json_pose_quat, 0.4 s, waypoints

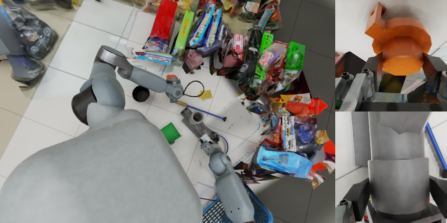R 346 -75 94, 28 38 -88, 91 19 38, 68. L 349 366 55, 27 45 -85, -86 50 0, 46. Camera 109 29 1191, 8 14 -99, 86 -51 0
{"right": {"position": [0.346, -0.075, 0.094], "rotation": [0.001, -0.586, -0.773, -0.245], "gripper": 0.068}, "left": {"position": [0.349, 0.366, 0.055], "rotation": [0.239, -0.480, 0.833, 0.135], "gripper": 0.046}}

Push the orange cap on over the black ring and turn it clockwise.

{"right": {"rotation": [0.002, -0.585, -0.773, -0.244], "gripper": 0.026}, "left": {"position": [0.348, 0.366, 0.083], "rotation": [0.238, -0.481, 0.833, 0.134], "gripper": 0.000}}
